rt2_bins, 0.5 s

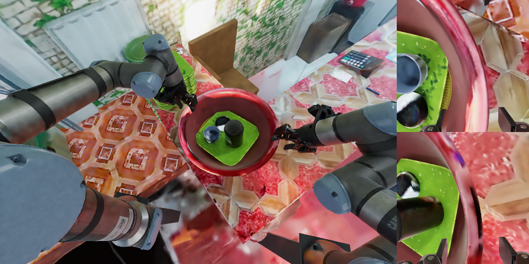R 369 -191 356, 12 44 -89, -25 -85 -46, 62. L 479 204 354, -5 -17 -98, 26 95 -17, 63. Camera 72 3 962, 43 18 -88, 20 -97 -10

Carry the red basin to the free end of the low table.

0 129 133 119 128 128 128 74 127 127 119 128 128 128 73
